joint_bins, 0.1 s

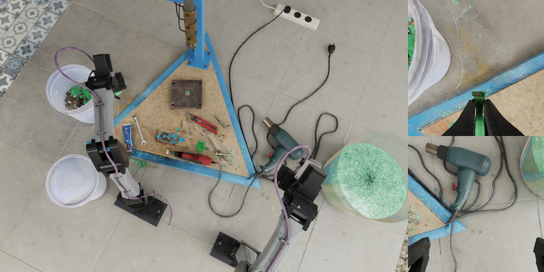R joints -6 80 91 -72 0 0, 317 -261 305, 48 -4 -88, -9 -100 0, 89. L joints 36 111 105 -58 -6 -9, 369 523 210, 29 33 -90, 73 -69 -2, 7. Camera 77 -31 1291, 23 11 -97, 44 -90 0

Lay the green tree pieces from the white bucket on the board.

128 128 128 128 128 128 255 124 127 124 132 129 129 0
